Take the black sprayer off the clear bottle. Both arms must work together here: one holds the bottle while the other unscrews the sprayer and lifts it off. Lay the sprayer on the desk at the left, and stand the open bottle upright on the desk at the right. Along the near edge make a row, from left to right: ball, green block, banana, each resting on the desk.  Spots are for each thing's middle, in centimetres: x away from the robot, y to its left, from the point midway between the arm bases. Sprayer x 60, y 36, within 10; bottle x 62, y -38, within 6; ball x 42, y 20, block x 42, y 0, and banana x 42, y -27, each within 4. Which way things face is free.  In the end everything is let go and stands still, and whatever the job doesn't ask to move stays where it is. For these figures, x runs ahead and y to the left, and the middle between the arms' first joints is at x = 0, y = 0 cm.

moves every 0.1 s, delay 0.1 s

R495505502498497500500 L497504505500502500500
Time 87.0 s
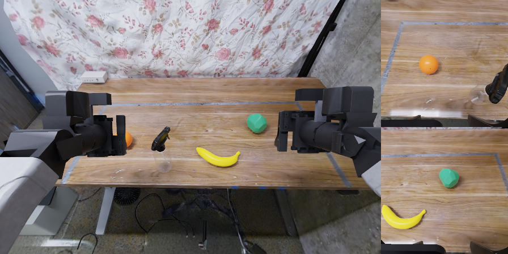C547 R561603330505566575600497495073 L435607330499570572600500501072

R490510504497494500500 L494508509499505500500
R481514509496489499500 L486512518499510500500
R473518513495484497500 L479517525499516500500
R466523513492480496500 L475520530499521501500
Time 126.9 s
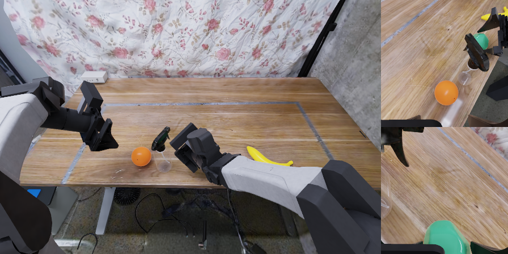C547 R499642349478555580574456551074 L429613344560569541557499418073

R510476473500501501500
R499479470503498508500
R489486472505497514500
R479499476506496520500
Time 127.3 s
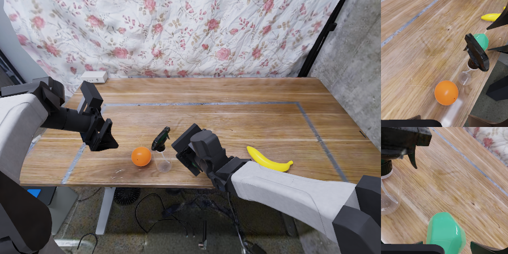C547 R500635340474552581575458551074 L429613344560569541557499418073

R471504480507496524500
R466508482508495527500
R463508484509495529500
R470501493508497523500
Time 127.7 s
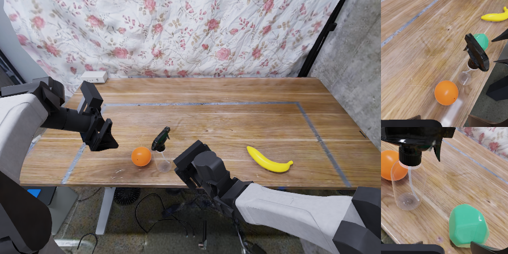C547 R494642332462543582580471552074 L429613344560569541557499418073

R472499494509498523500
R472494493511499526500
R469497489512498529500
R469500487511498529500
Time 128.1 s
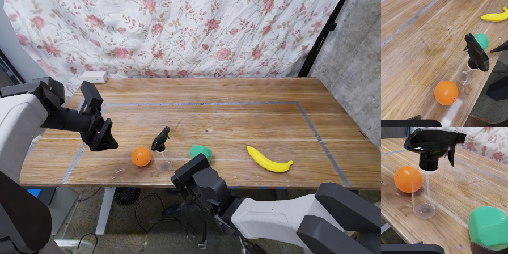C547 R486647327453529583583484553074 L429613344560569541557499418073

R478492494509499523500
R479483504509500520500
R479477512509500517500
R478484514507499514500
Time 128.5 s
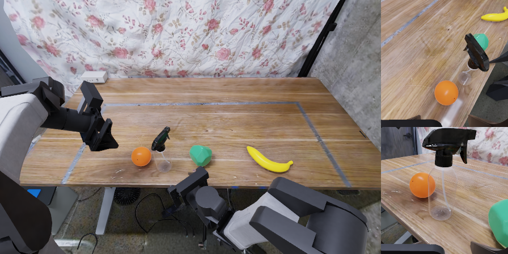C547 R481648326448515584584494553074 L429613344560569541557499418073

R479491512505498510500
R484492508504498508500
R489494507503499506500
R492497508502499504500
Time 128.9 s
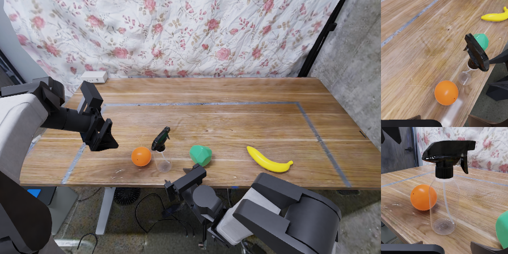C547 R477648329447508585585498553074 L429613344560569541557499418073

R493499509501499503500
R494501511
R494501508
R497501506501500501500
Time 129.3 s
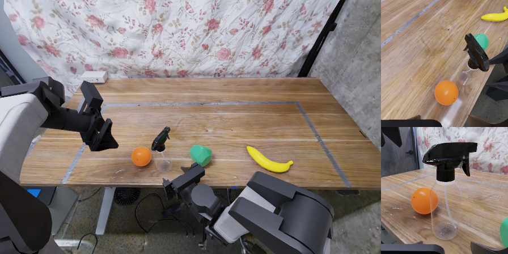C547 R475648330447507584585499553074 L429613344560569541557499418073

R499500502501500500500
R499500502
R499500502
R500500503
R500499503
R500500502
R499499502
R499500502
R500500503
R500499503
R500500503
R499500502
R499500502
R499500502
R497502506500500499500
R495505510499500498500
R488505517
R484506521
